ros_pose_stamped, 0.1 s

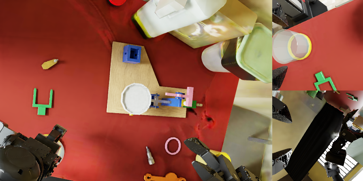R 348 -64 261, 24 95 21, -61 -2 79, 63. L 241 221 52, -7 -24 -97, 96 -28 0, 92. Camera 366 336 868, 12 -35 -93, 28 -89 37
right_pose: {position: {x: 0.3482, y: -0.0639, z: 0.2610}, orientation: {x: -0.119, y: 0.616, z: 0.705, w: 0.330}}
right_gripper: {position: 0.0633}
left_pose: {position: {x: 0.2412, y: 0.2212, z: 0.0516}, orientation: {x: 0.793, y: 0.596, z: -0.103, w: 0.075}}
left_gripper: {position: 0.0924}

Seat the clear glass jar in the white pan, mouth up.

right_pose: {position: {x: 0.3485, y: -0.0639, z: 0.2611}, orientation: {x: -0.119, y: 0.616, z: 0.706, w: 0.330}}
right_gripper: {position: 0.0638}
left_pose: {position: {x: 0.2405, y: 0.2196, z: 0.0474}, orientation: {x: 0.793, y: 0.596, z: -0.104, w: 0.074}}
left_gripper: {position: 0.0523}
